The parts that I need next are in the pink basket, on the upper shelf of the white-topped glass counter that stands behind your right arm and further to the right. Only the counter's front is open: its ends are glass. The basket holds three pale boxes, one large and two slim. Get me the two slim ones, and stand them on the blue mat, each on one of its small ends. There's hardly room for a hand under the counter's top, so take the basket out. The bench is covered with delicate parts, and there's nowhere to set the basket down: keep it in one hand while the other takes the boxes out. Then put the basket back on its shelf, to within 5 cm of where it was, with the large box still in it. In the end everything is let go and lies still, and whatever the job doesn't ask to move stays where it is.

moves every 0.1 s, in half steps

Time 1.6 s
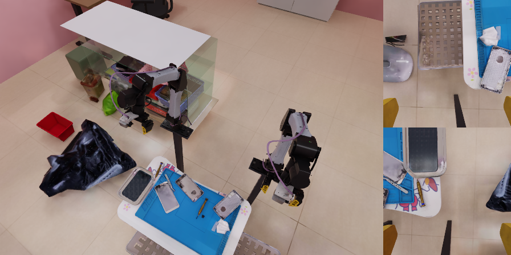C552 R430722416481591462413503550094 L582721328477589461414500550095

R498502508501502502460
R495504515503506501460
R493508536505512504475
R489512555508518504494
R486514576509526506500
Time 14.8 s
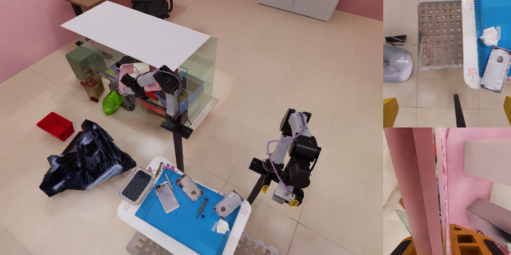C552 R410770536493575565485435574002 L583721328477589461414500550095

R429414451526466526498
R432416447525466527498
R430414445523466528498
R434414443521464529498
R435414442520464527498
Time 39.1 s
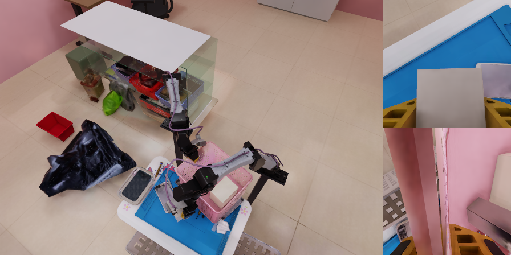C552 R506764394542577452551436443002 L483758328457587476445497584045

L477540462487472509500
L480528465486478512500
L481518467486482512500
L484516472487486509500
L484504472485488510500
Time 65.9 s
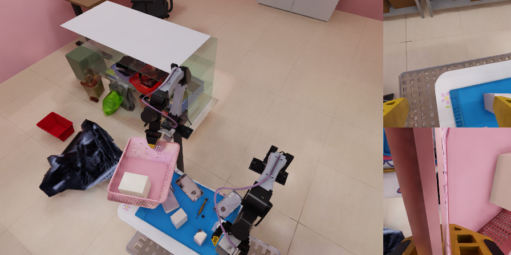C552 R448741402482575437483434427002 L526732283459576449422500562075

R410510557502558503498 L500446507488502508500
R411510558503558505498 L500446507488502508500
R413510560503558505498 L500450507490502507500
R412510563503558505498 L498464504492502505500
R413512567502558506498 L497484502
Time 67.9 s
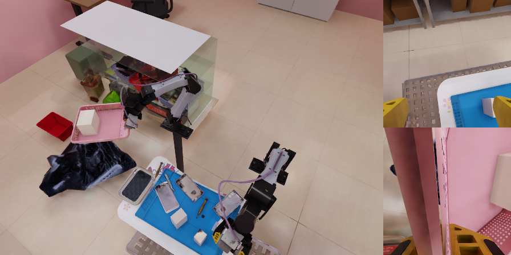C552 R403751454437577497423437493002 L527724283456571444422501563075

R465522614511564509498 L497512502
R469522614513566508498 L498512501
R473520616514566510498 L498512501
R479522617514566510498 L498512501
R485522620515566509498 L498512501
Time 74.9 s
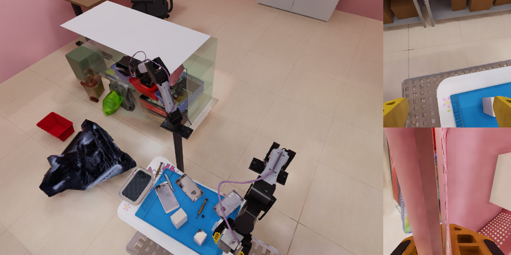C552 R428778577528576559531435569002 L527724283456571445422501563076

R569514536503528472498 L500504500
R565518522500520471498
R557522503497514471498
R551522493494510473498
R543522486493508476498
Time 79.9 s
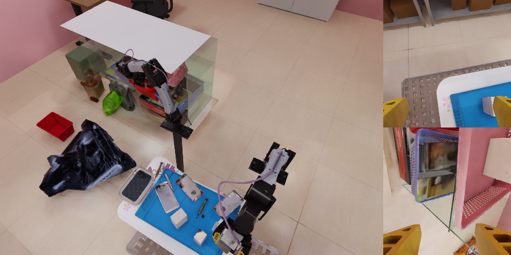C552 R423765558541574554530434568049 L527725283456571445422501563076

R512506490493500493500
R512506490493500493500
R512506490493500493500
R511506488493500493500
R512506490493500493500
R511506491495500492500
R509506492496500493500
R509506492496500493500
R507506493496500493500
R507506493496500493500
R507506493496500493500
R507506493494500494500
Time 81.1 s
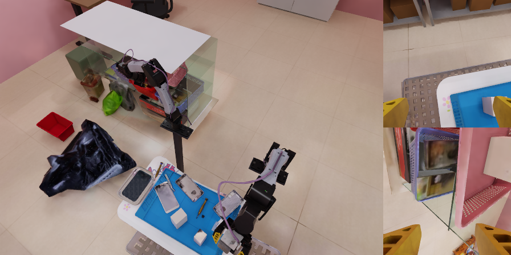C552 R423765557542574553529434569049 L527725283456571445422501563076

R507506493494500494500
R506506494497500495500
R504506495
R504506495
R504506495
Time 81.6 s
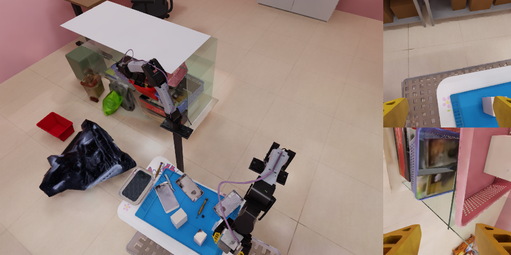C552 R423765557542574553529434569049 L527725283456571445422501563076

R504506495
R504506495
R504506495
R504506495
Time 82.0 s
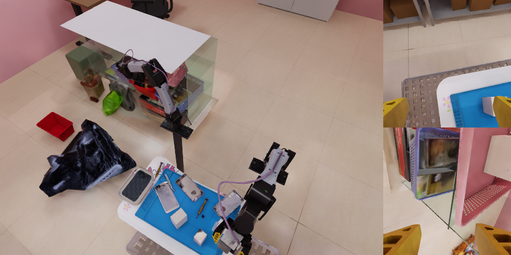C552 R423765557542574553528434569049 L527725283456571445422501563076

done
